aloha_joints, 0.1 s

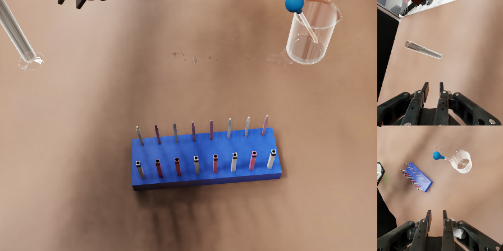R joints -4 6 11 -105 25 97 -45, 515 -352 348, -25 41 -88, 64 -61 -47, 26. L joints -33 24 -14 -94 39 92 -68, 520 238 269, 16 60 -78, 25 -79 -56, 26. Camera 6 0 706, 52 6 -85, 5 -100 -5
[-0.575, 0.412, -0.238, -1.633, 0.676, 1.609, -1.181, 0.29, -0.068, 0.099, 0.184, -1.828, 0.434, 1.699, -0.780, 0.29]

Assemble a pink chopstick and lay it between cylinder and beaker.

[-0.650, 0.459, -0.239, -1.626, 0.751, 1.595, -1.309, 0.30, -0.066, 0.109, 0.196, -1.864, 0.495, 1.732, -0.875, 0.29]
